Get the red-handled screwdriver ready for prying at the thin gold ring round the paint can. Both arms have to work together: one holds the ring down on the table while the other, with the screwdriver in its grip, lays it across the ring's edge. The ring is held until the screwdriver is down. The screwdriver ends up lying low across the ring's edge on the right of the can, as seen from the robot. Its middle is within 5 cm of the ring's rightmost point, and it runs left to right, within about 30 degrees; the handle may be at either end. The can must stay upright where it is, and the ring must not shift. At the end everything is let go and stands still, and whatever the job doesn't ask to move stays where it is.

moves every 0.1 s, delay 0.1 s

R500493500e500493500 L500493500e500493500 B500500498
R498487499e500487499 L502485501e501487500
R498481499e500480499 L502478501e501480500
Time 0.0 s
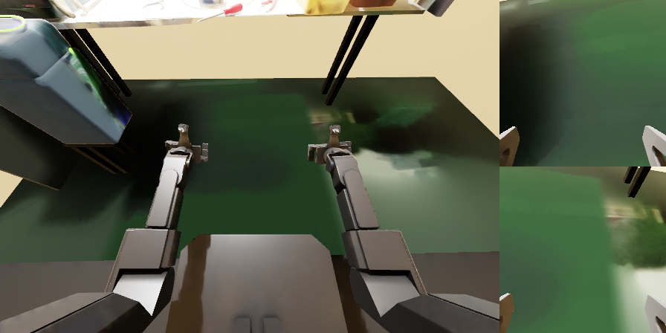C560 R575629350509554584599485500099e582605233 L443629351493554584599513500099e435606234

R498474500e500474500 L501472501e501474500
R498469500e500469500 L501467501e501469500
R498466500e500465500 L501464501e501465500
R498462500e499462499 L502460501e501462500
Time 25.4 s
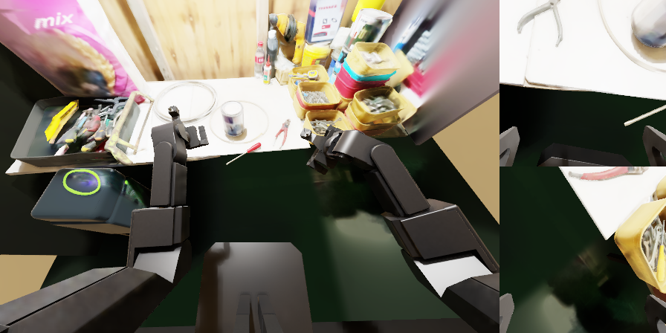C560 R562616334500585553549454574099e608590247 L447620346500585552597486522099e443605247

B520505500
B520505500
B520505500
B520505500
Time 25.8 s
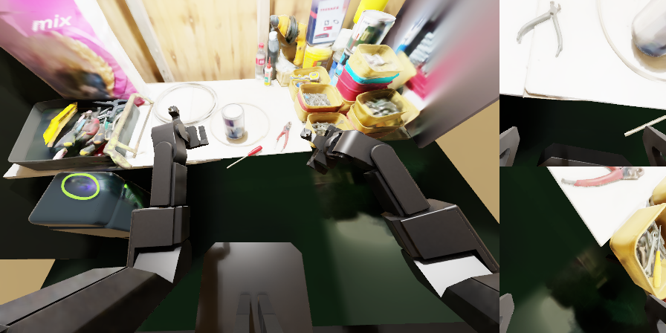C560 R562616334500585553549454574099e608590247 L447620346500585552597486522099e443605247

B520505500
B520505500
B520506500
B520506500
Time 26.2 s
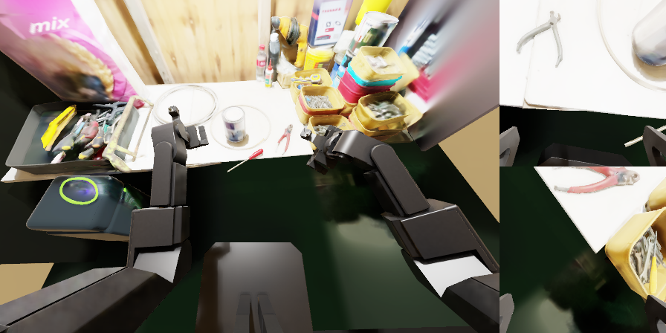C560 R562616334500585553549454574099e608590247 L447620346500585552597486522099e443605247

B520506500
B520505500
B519505500
B519505500
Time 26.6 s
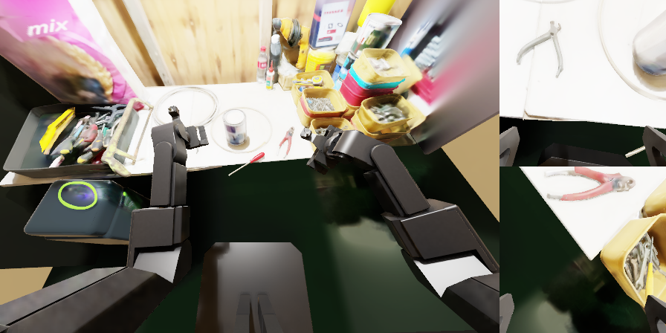C560 R562616334500585553549454574099e608590247 L447620346500585552597486522099e443605247

B519505500
B520505500
B520505500
B520505500
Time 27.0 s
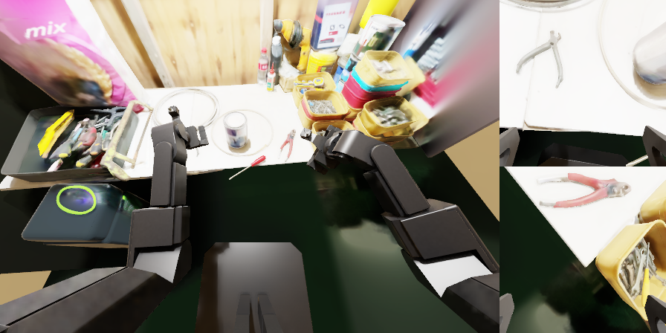C560 R562616334500585553549454574099e608590247 L447620346500585552597486522099e443605247

B520505500
B520505500
B520505500
B520505500
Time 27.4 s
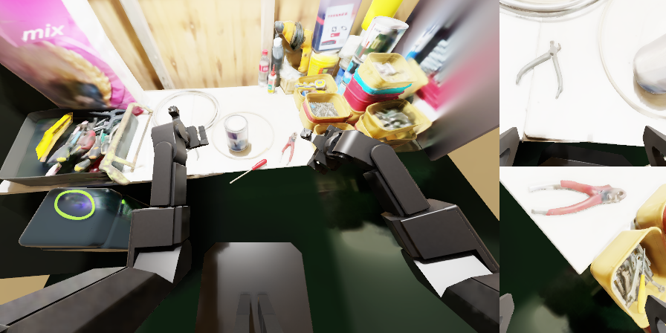C560 R562616334500585553549454574099e608590247 L447620346500585552597486522099e443605247

B520505500
B520505500
B520505500
B519505500
